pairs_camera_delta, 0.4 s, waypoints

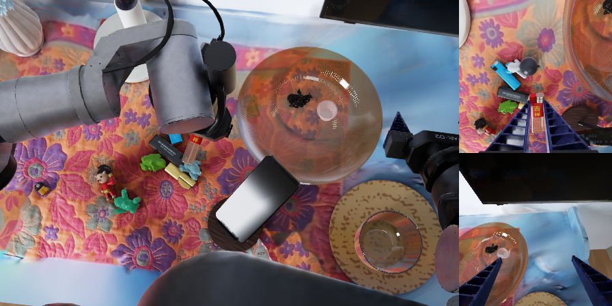R 303 -47 686, 9 -62 78, 99 12 -1, 103. L -53 -42 811, 5 13 99, 94 34 -9, 20. Camera 878, 0 -26 -97

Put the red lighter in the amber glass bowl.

L: position x=+104 y=-22 z=-19 rotation rx=+4.1 ry=+9.7 rz=+24.1 grip=-20
